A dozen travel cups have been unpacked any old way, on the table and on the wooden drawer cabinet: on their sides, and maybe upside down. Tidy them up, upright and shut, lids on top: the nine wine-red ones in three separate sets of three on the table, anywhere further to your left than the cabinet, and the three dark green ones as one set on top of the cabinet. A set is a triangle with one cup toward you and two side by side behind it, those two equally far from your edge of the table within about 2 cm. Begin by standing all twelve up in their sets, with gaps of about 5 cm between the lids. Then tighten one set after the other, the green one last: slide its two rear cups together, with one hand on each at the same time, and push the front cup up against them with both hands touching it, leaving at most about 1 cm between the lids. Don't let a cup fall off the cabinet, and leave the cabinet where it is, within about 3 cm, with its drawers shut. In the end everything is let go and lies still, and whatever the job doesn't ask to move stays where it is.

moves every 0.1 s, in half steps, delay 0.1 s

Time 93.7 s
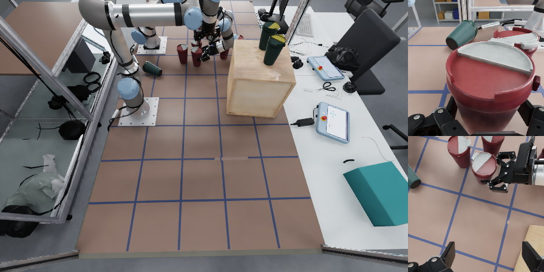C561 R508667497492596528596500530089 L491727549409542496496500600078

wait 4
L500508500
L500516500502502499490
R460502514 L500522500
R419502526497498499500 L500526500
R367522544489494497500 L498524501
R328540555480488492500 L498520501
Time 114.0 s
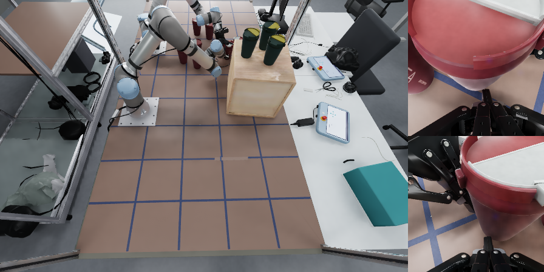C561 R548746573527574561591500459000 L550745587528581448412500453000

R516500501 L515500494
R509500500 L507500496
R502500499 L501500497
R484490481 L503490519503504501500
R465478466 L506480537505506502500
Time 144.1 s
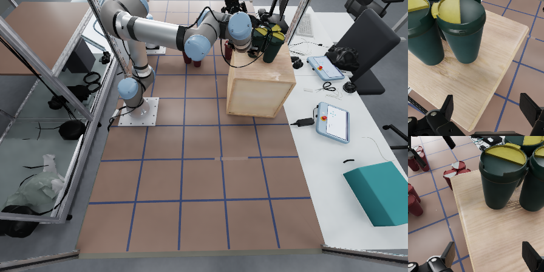C561 R556644446527574561591500459089 L554644501532574441412500453088

hold
hold
hold
hold
hold
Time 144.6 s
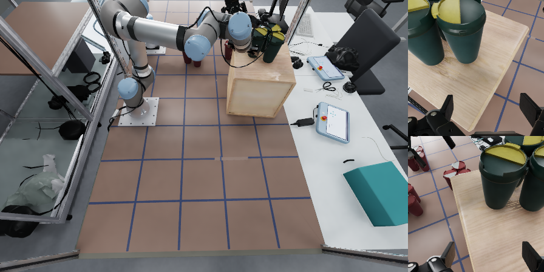C561 R556644446527574561591500459089 L554644501532574441412500453088

done
